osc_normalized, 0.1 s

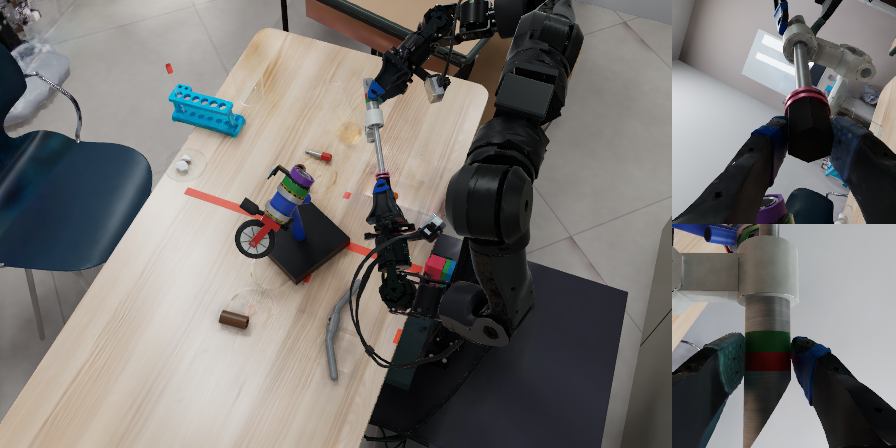R 271 -152 262, 32 92 -24, -16 31 94, 24. L 196 -11 207, 47 -83 31, -14 -42 -90, 21. Camera -20 739 1240, 21 -52 -83, -93 -38 0

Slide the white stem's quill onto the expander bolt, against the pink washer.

[-0.004, 0.014, -0.004, 0.000, 0.000, 0.000, 1.00, 0.000, 0.000, 0.000, 0.000, 0.000, 0.000, 1.00]
